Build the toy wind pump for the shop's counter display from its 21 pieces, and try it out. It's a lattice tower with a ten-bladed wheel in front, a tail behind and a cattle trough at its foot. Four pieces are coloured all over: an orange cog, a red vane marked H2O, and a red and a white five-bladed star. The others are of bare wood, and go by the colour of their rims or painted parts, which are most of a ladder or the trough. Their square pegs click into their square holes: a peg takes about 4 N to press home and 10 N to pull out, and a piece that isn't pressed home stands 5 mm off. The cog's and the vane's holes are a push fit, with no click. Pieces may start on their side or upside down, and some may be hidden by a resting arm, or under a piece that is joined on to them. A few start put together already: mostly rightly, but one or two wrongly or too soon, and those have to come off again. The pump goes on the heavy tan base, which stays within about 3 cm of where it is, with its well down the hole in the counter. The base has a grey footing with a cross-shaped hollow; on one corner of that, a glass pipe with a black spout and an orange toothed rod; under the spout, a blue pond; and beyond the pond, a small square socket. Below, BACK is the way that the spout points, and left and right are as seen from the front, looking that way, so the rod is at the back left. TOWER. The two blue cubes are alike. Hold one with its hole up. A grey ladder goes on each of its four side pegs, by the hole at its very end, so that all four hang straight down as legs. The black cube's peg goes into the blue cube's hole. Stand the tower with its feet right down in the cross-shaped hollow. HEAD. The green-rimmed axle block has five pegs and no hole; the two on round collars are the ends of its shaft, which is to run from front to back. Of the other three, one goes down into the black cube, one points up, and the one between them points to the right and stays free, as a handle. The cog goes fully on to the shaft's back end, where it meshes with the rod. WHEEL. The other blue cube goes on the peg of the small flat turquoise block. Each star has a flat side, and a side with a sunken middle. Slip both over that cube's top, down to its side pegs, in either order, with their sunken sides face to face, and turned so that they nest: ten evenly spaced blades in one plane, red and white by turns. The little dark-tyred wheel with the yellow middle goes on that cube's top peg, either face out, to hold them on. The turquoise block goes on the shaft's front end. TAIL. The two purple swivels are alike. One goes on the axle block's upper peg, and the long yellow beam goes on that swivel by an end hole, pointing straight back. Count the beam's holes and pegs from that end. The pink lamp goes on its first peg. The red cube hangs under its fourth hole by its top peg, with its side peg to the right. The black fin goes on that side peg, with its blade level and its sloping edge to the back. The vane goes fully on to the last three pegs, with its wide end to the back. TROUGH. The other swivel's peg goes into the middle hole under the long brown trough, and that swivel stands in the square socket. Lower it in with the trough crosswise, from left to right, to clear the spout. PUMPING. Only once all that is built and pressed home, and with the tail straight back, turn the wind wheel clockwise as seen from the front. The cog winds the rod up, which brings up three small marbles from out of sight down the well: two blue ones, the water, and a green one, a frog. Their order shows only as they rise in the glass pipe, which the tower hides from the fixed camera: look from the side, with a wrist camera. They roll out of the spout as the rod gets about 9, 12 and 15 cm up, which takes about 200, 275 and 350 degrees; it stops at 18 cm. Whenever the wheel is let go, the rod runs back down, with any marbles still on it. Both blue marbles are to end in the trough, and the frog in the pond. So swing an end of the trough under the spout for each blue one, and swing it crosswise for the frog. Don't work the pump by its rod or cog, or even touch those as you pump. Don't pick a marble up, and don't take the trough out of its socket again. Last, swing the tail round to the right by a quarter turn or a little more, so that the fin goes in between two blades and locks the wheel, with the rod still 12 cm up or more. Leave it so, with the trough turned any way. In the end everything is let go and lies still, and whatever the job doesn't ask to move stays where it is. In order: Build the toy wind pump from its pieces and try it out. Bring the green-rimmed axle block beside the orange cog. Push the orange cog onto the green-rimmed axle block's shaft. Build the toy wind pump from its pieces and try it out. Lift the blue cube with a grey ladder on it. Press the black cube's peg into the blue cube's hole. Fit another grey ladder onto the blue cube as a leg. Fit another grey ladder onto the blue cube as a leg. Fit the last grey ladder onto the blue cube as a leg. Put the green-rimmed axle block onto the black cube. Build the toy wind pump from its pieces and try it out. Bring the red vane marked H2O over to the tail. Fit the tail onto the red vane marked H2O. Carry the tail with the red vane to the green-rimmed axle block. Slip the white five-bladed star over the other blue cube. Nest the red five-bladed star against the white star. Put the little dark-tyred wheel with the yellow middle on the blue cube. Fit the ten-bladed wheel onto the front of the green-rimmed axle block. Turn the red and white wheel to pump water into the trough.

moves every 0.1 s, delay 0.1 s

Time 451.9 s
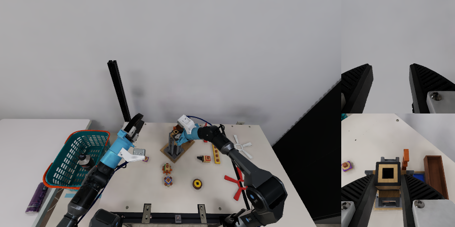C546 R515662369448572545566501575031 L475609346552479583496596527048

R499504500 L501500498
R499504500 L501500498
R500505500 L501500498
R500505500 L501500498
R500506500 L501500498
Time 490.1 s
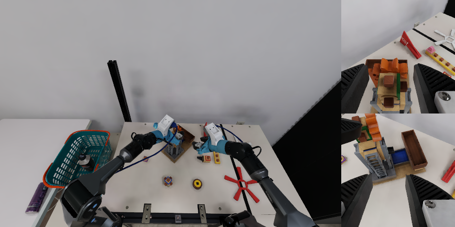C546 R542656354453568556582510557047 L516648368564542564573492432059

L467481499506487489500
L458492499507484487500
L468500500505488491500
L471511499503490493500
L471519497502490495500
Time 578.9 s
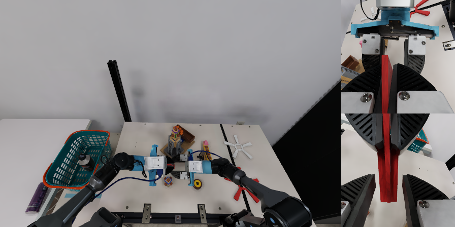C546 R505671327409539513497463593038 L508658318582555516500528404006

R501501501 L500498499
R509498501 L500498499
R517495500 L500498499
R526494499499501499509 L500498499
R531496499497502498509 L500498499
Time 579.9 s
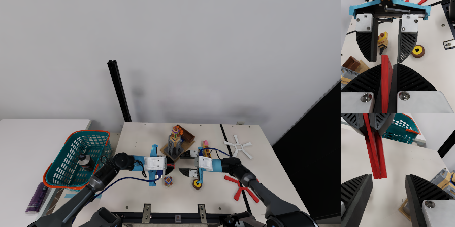C546 R519670332412542523511473595046 L508658318582555516499529404006

R529525533486524495500 L500499499
R531526533486525496500 L501499498
R533527533486525496500 L501499498
R535527533486525497500 L501498498
R536526533486526498500 L500499499
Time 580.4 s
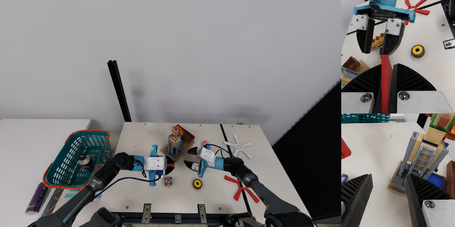C546 R530676344423549541540487591046 L508658318582555516499529404006

R538525532487526499500
R540524531487527499500
R542523530488527499500 L500498499
R543522530489527499500 L501499498
R533517522492520499500 L501499499
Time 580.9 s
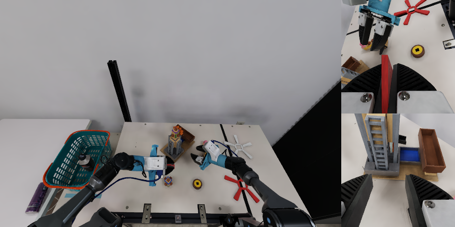C546 R544682355438555556567500574046 L508658318582555516499529404006

R534515521494520499500
R538514524494521499500
R533512520495518499500
R536511521495520499500
R540510523496521499500
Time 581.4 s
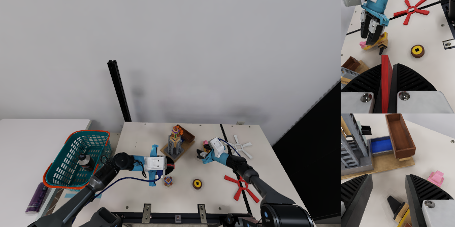C546 R555685361452559565582505557046 L508658318582555516499529404006

R536509520497519498500
R539509521497520498500
R542508522497521498500
R539507519497519498500
R542505519498520497500
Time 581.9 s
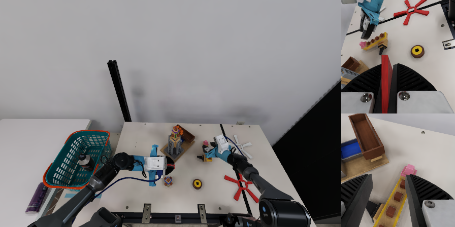C546 R568687369469560573593506535046 L508658318582555516499529404006

R545504520499521496500
R541504518499519496500
R544503518499520495500
R547502518499521493500
R542502516498518493500
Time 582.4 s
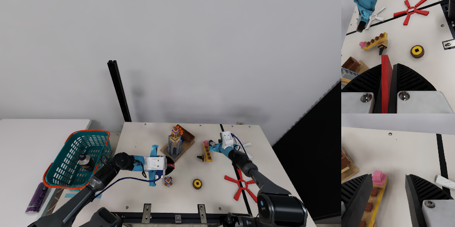C546 R581686375488560579599504512046 L508658318582555516499529404006

R543500515497519492500
R545499515496521490500
R539501510491521489500
R532505503486520489500
R513514490480514493500
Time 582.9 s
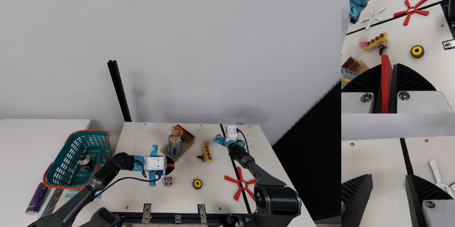C546 R596683381516564575599493484046 L508658318582555516499529404006

R497519482476509496500
R483522475474503500500
R475523470474499502500
R479520474480498502500
R477518474481497503500
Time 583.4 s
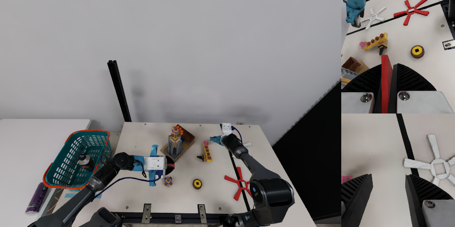C546 R588688374517583553598491483046 L508658318582555516499529404006

R475516473482496505500
R475514474483495505500
R477512476485495504500
R480510478487495504500
R483509480488495503500
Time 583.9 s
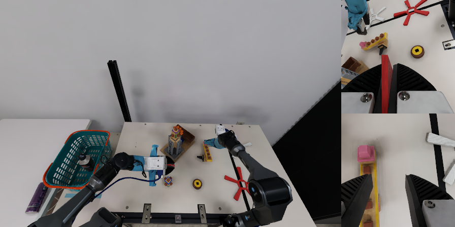C546 R577691367506592539599498490046 L508658318582555516499529404006

R486508483489496502500
R490508485491497501500
R493507487492497501500
R496507488493498500500
R496506489493498500500
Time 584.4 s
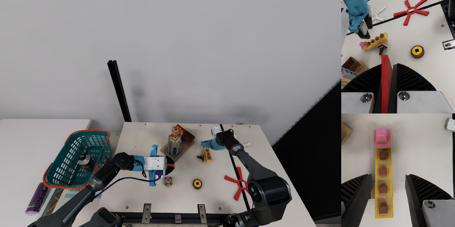C546 R571692363499595532600503494046 L508658318582555516499529404006

R496506490494498500500
R496506490494498500500
R496506490494498500500
R499506492495498499500
R501506493496499499500
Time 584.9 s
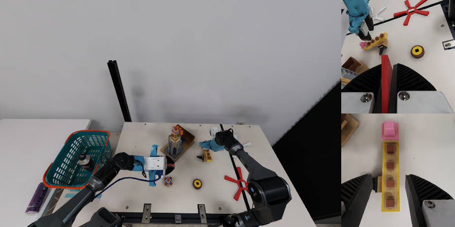C546 R568692362496596529600505496046 L508658318582555516499529404006

R503506494496499498500
R504506494496500498500
R504506495496500498500
R504506495496500498500
R504506495496500498500
R504506495496500498500
R504506495496500498500
R503504496497500498500
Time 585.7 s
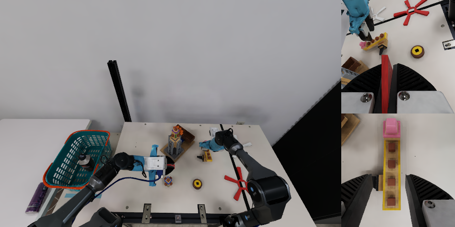C546 R568692361496596527600505497046 L508658318582555516499529404006

R503503497
R503503497
R503503497
R503503497
R503503497
R503504497
R504504497
R503503498
R503503498
R503503498
R503502498
R503502498
R503502498
R503502499
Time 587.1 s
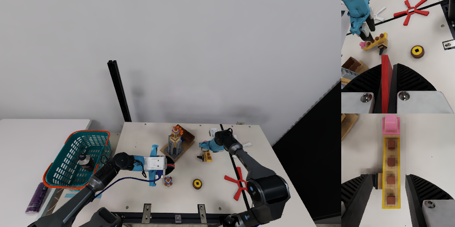C546 R568693360496597526600505497046 L508658318582555516499529404006

R503502499
R502504514
R502507526497500499500
R502507526
R504508524497499499500
R504508520497500499500
R503508519
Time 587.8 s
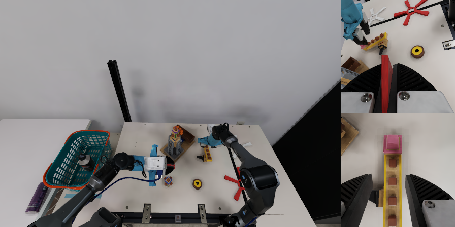C546 R568696371497597523600503498046 L508658318582555516499529404006

R503508516
R504507513498500500500
R504505510
R503504508
R503503505498500500500
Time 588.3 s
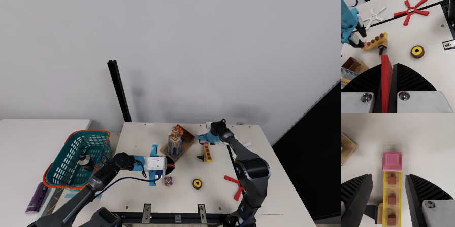C546 R568698377497598522600503498046 L508658318582555516499529404006

R503503504
R503504505
R504504506
R504504505
R504502502
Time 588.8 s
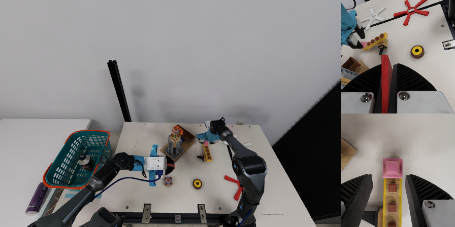C546 R568699379497598521600503498046 L508658318582555516499529404006

R503501500
R503501499
R503501499
R503501499
R503501499
R503501499
R502500499
hold
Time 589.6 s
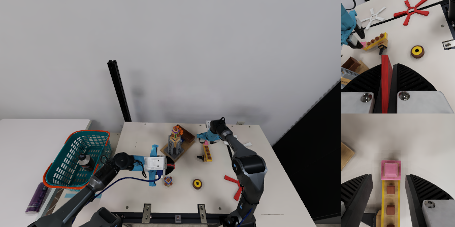C546 R569700379497598520600503498046 L508658318582555516499529404006

hold
hold
hold
R501508502499501500500
R501515504
R501513504
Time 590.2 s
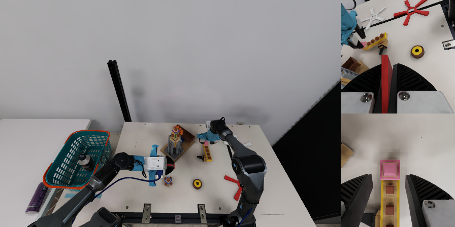C546 R569702379498598519600503498046 L508658318582555516499529404006

R500513505
R500513505
R500514505
R500513503
R500512503
